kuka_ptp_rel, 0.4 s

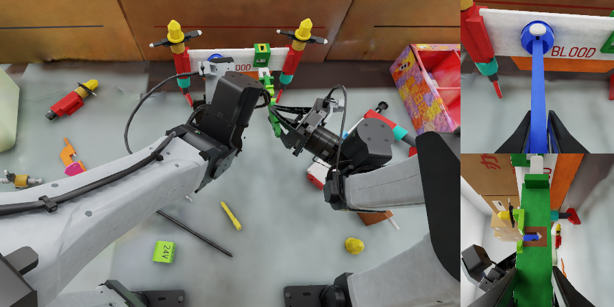R joints -6 104 24 80 -55 90, 367 -100 144, 65 76 -1, -1 0 -100, 29. L joints -35 94 54 5 -33 -23, 411 20 150, 87 4 -49, 7 -100 3, 15. Camera 80 6 553, 43 -1 -90, -3 -100 0

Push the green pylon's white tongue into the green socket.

R: GRIP(0.0)
L: PTP_REL {A1 -0.03, A2 -0.26, A3 0.08, A4 0.16, A5 0.00, A6 0.34}
L: GRIP(33.2)
